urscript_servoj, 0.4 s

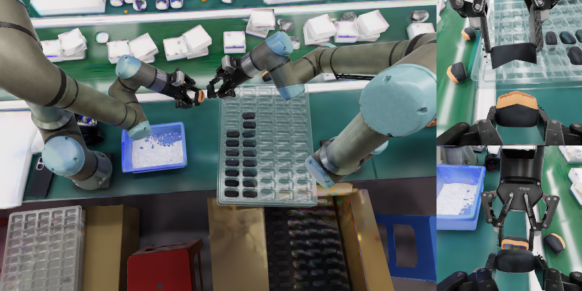R joints 120 -86 136 -165 -54 126, 249 -2 143, 0 68 -73, 100 4 4, 51. L joints 24 -74 144 -201 -106 -154, 254 64 78, 0 -68 -73, -99 9 -8, 52. Camera -270 -2 1022, 32 0 -95, -6 -100 -1
servoj([2.1028, -1.5065, 2.3760, -2.8787, -0.9439, 2.1937]) # right
rq_move(107) # right
servoj([0.4163, -1.2957, 2.5217, -3.5098, -1.8439, -2.6942]) # left
rq_move(102) # left

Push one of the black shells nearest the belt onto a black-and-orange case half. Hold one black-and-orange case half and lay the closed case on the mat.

servoj([2.0990, -1.5022, 2.3777, -2.8888, -0.9308, 2.2155]) # right
rq_move(224) # right
servoj([0.4051, -1.3053, 2.5160, -3.5075, -1.8381, -2.7531]) # left
rq_move(219) # left
